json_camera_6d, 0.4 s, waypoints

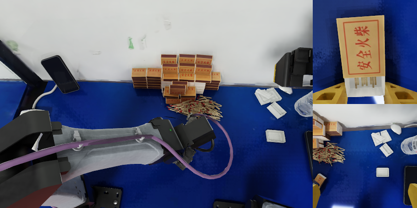R 300 -54 389, 7 0 100, 99 9 -7, 91. L 73 142 615, 23 26 94, 72 60 -34, 33. Camera 630, -6 -44 -89
{"right": {"position": [0.300, -0.054, 0.389], "rotation": [0.089, -0.996, -0.008, 0.994, 0.089, -0.067], "gripper": 0.091}, "left": {"position": [0.073, 0.142, 0.615], "rotation": [0.652, -0.757, 0.046, 0.722, 0.601, -0.342], "gripper": 0.033}}

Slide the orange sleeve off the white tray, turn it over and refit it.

{"right": {"position": [0.210, -0.001, 0.433], "rotation": [0.257, -0.962, 0.091, 0.924, 0.273, 0.269], "gripper": 0.080}, "left": {"position": [0.044, 0.125, 0.604], "rotation": [0.772, -0.584, -0.251, 0.441, 0.776, -0.450], "gripper": 0.028}}
